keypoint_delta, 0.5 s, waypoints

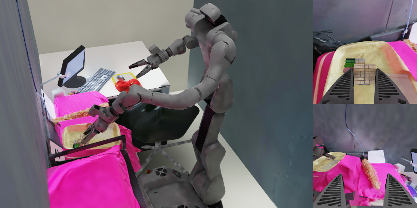R -142 1070 1919, -86 36 -36, -39 -1 92, 119. L -384 1215 1457, -69 72 0, -1 0 100, 63. Base. Camera 1276, 0 56 83, 100 0 0

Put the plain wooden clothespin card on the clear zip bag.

R500500500498500504502500496 L499463498500499496500499506 B500500500
